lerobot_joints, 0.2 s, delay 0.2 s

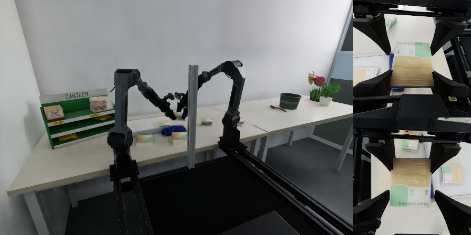R joints 23 88 -53 31 52 -82, 245 -98 143, 4 42 -90, 100 -8 0, 99. L joints -36 108 -67 -53 49 91, 246 -45 136, -8 -64 -76, -99 12 1, 70. Camera -714 328 519, 86 -36 -36, -38 -93 1
{"right_j1.pos": 22.8, "right_j2.pos": 88.3, "right_j3.pos": -53.2, "right_j4.pos": 31.5, "right_j5.pos": 51.8, "right_j6.pos": -82.3, "right_grip.pos": 99, "left_j1.pos": -36.2, "left_j2.pos": 108.3, "left_j3.pos": -67.0, "left_j4.pos": -53.1, "left_j5.pos": 48.7, "left_j6.pos": 91.4, "left_grip.pos": 70}

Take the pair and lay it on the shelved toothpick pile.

{"right_j1.pos": 22.8, "right_j2.pos": 88.5, "right_j3.pos": -52.9, "right_j4.pos": 31.2, "right_j5.pos": 51.6, "right_j6.pos": -81.8, "right_grip.pos": 100, "left_j1.pos": -35.6, "left_j2.pos": 107.7, "left_j3.pos": -67.4, "left_j4.pos": -54.8, "left_j5.pos": 49.6, "left_j6.pos": 92.6, "left_grip.pos": 59}
